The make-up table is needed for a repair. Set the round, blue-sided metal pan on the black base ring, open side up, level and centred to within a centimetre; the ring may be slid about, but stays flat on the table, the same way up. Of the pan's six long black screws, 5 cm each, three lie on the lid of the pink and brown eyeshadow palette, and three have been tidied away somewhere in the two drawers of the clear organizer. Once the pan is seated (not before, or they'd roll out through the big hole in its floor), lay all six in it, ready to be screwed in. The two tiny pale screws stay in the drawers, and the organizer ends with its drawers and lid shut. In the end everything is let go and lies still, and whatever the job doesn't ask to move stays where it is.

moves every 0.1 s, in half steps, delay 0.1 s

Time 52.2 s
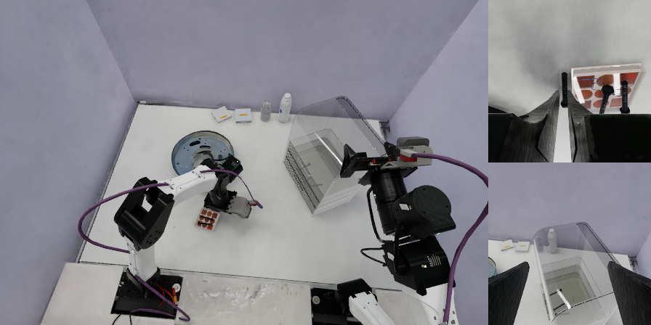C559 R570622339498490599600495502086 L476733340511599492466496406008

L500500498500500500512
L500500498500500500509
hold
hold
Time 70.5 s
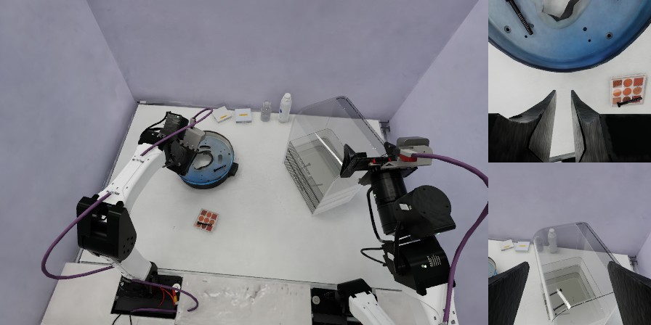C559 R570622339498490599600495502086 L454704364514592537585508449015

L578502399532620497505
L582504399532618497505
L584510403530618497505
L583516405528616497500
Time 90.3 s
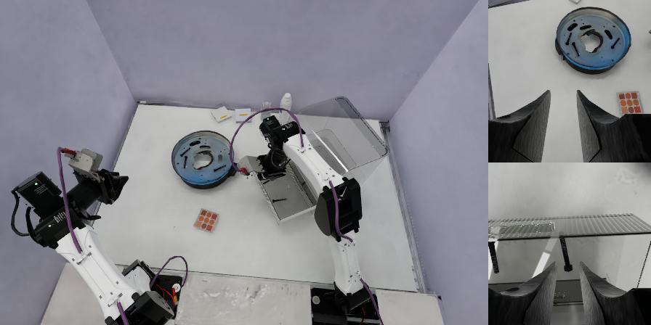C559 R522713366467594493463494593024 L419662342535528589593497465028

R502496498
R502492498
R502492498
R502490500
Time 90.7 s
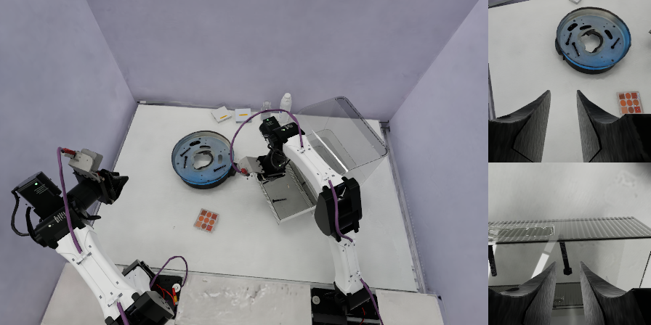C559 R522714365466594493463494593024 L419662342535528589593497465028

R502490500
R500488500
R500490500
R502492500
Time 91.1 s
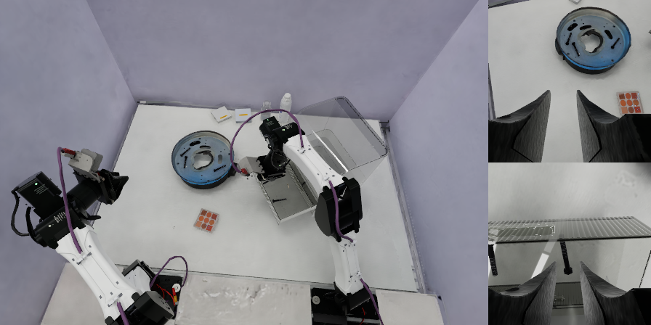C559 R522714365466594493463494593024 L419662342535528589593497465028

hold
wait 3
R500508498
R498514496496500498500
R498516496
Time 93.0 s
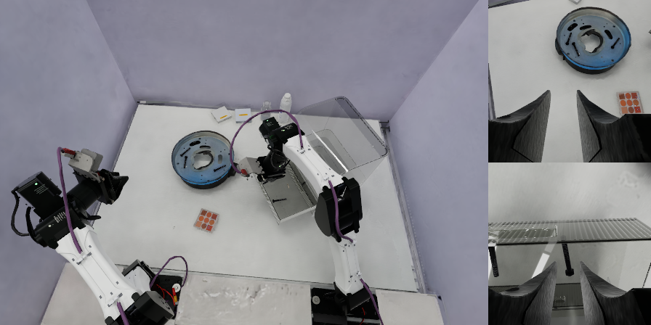C559 R522715365467594492463495593024 L419662342535528589593497465028

R505560493487500491500
R505560493487500491500
R505556493487500493500
R505560493487500493500
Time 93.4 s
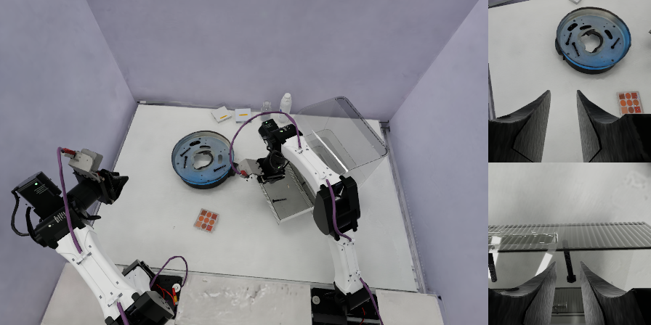C559 R522717364468594490463497593024 L419662342535528589593497465028

R500500500500500500500
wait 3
R500502500500500500477
R500504500500500500477
R500504500498500500486
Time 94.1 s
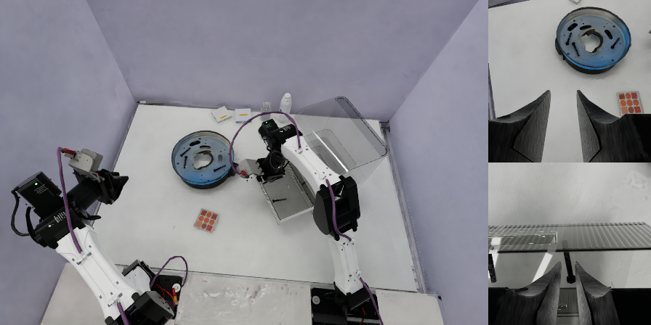C559 R522717364468594490462497593010 L419662342535528589593497465028

hold
hold
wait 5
R500486500504500502496
R502468500508500503496
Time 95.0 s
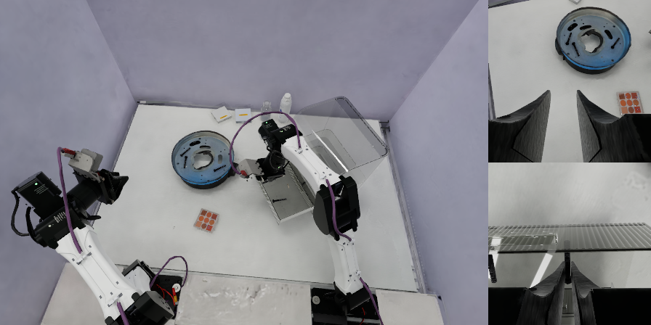C559 R522717364468594490462497593005 L419662342535528589593497465028

R504424500519500508496
R508382501528500513496
R496366504534502519496
R483370506532502521496
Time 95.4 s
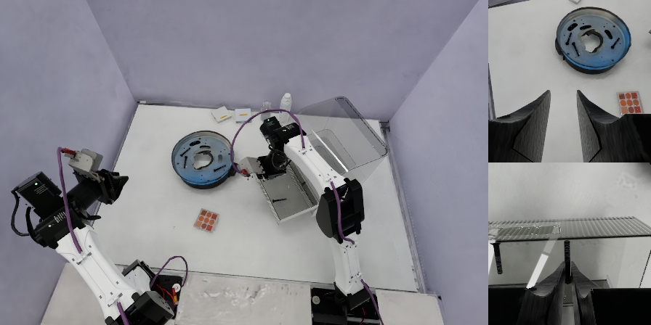C559 R522709364465593495463490592005 L419662342535528589593497465028

R445418512519510528496
R408460522508518533496
R359484535501526546496
R320494543498530557496
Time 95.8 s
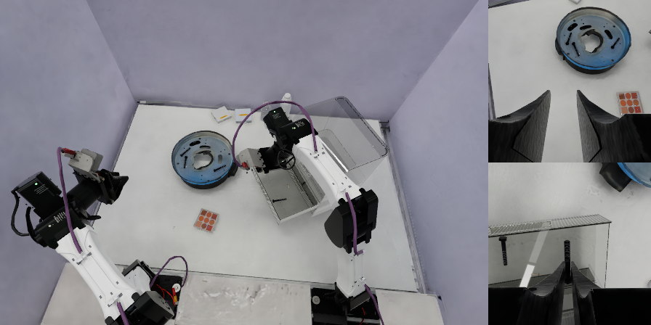C559 R516696364453588506469478592005 L419662342535528589593497465028

R298506551495534563496
R291510558493538565496
R297504561493540567496
R304494565495540567496
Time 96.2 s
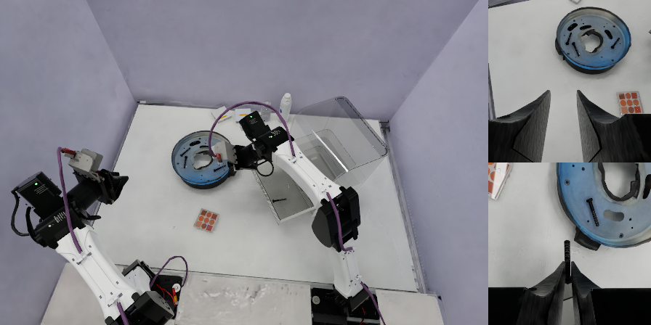C559 R493698367437577509484476596005 L419662342535528589593497465028

R335502560496536557496
R363518555493532547496
R406546548489524525496
R438566543487518509496
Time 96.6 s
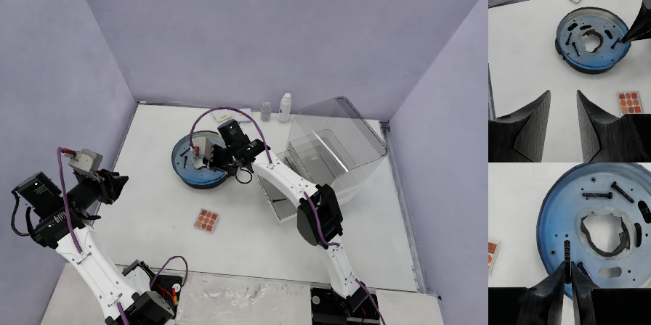C559 R469703370423562515505481598005 L419662342535528589593497465028

R464558536490512501496
R480552524494508499496
R492538517498508498496
R494526517502506502496
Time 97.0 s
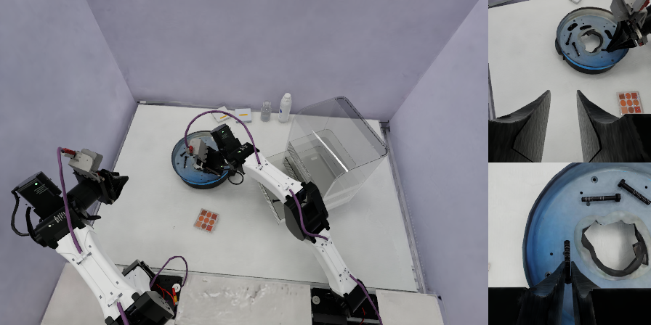C559 R462715373423562514510491599005 L419662342535528589593497465028

R492516519504506502514
R492516519504506502511
R492516517504506502509
R494516517504504502500
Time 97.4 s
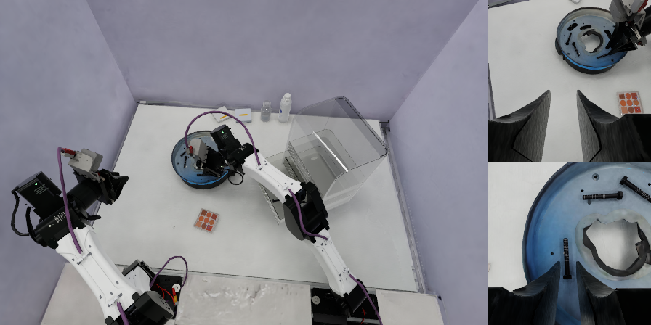C559 R462715373423562514511491599016 L419662342535528589593497465028

R494516519504504502500
R494516519504504502500
R492496519509504505500
R494472519511504507500
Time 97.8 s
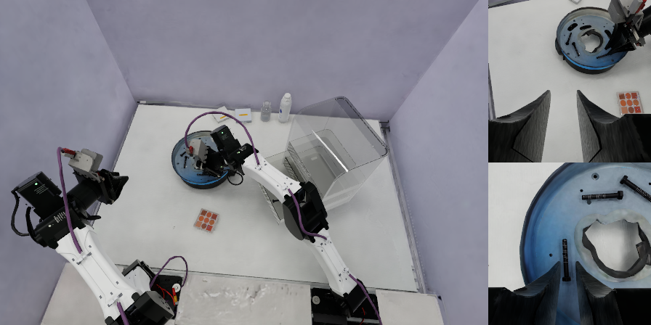C559 R462716374423562514511491599015 L419662342535528589593497465028

R496418523520504514500
R499376524526502519500
R512356515528500519500
R527340507530500519500
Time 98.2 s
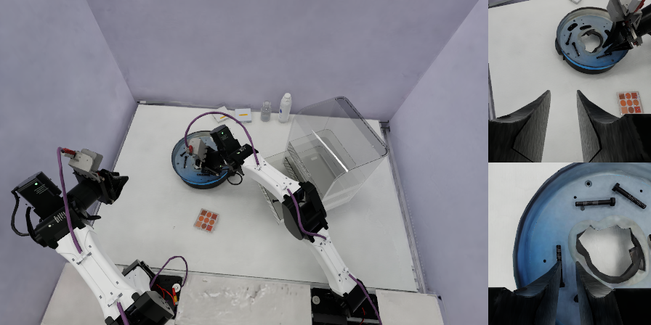C559 R460715376421559517512488599015 L419662342535528589593497465028

R571358487529494505500
R608386471525490493500
R647424448520486478500
R674456430515482468500
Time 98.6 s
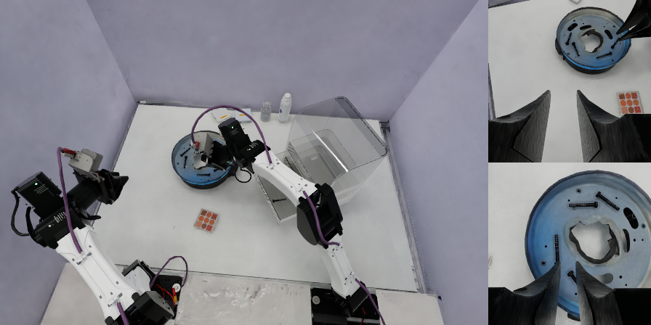C559 R469701373420557521511479597015 L419662342535528589593497465028

R686474414510478461504
R689482408510476459500
R691484404510474457505
R693492399507474455500
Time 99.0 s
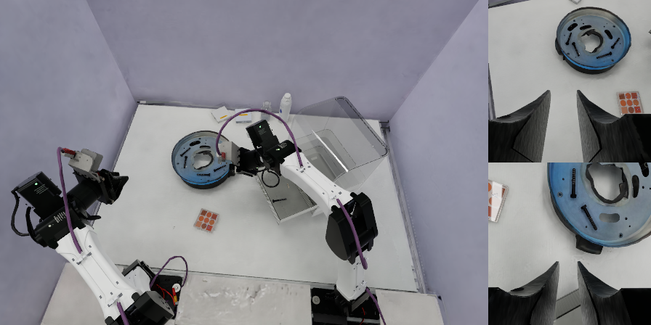C559 R495698363430569518500475597019 L419662342535528589593497465028

R681496405507476455500
R670500412506478457500
R629522426496480462500
R598542437488482467500
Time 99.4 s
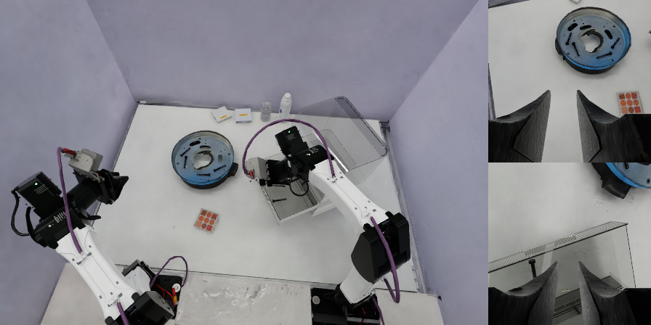C559 R520697353442580515487473595021 L419662342535528589593497465028

R555570454479486472500
R532590460471490475500
R519588472472494479500
R513582474472496481500
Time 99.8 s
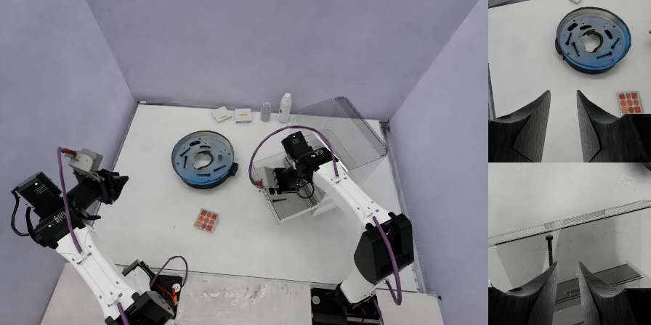C559 R527704349450586507480481596021 L419662342535528589593497465028

R515550474480496486500
R513522474487496491500
R513508474491496493500
R513506474493496495500
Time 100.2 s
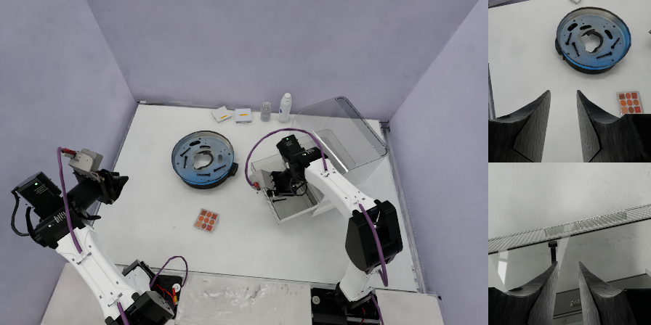C559 R528712349454589501480489597021 L419662342535528589593497465028

R511504475493496495500
R511506475493496495500
R512504477493496495500
R510500483496498496500
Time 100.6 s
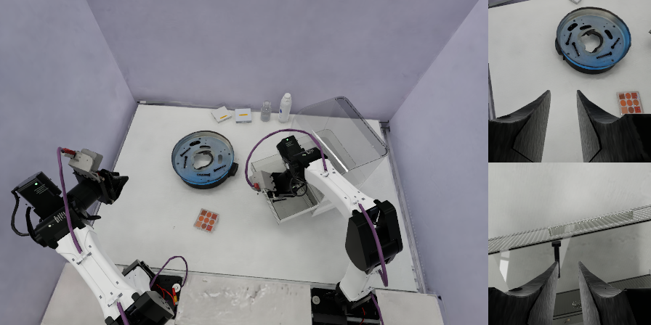C559 R528713348455589499479490597021 L419662342535528589593497465028

R507496489
R502494496
R500494500
R498492502
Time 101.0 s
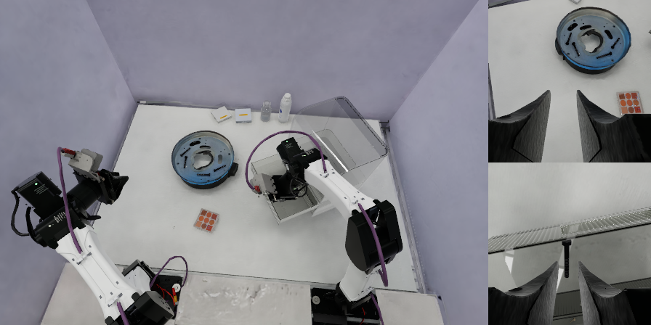C559 R529714346457590496478494597021 L419662342535528589593497465028

R498492502
R498492502
R498494502
hold
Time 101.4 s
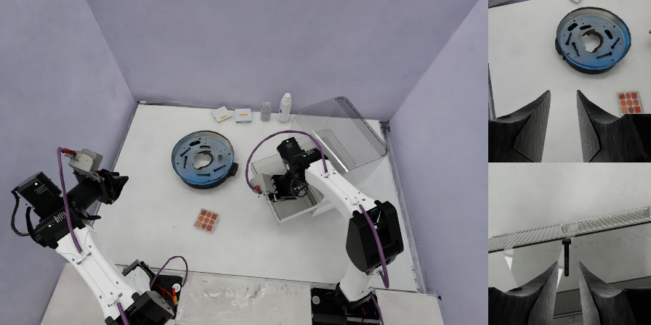C559 R529713346456590497478493597021 L419662342535528589593497465028

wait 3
R498506502498500498500
R500512502
R500518502496500496500
R500524502494500497500
R500524502494500497500
R500530502492500497500
R500536502489500495500
R502536500489500495500
R502536500489500495500
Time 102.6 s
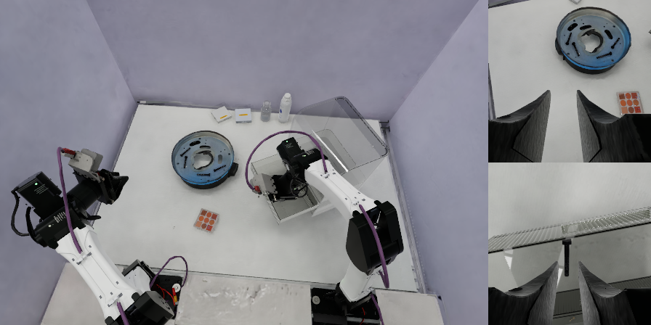C559 R529714345457590496478493597021 L419662342535528589593497465028

R502534500489500495500
R502536500489500495500
R502540500487500495500
R504538500487500495500
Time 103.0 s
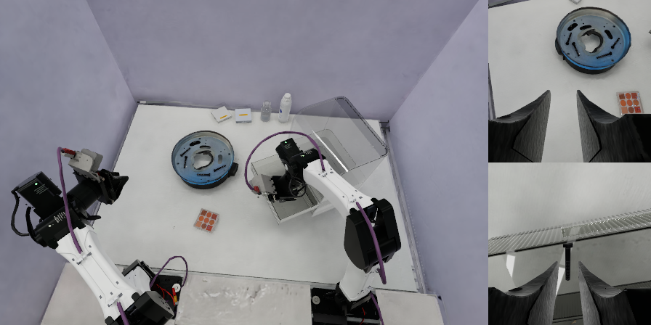C559 R529715345457590495478495597021 L419662342535528589593497465028

R504538500489500495500
R504536498489500495500
R500500500500500500500
hold
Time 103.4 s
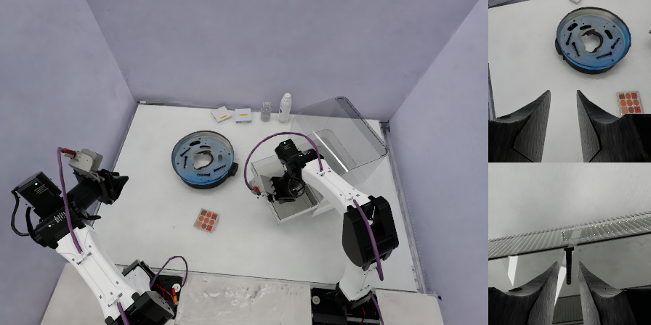C559 R529717345458591493477497597021 L419662342535528589593497465028

R500500500
hold
R500500500500500500480
R500500500500500500480
R500500500500500500488
hold
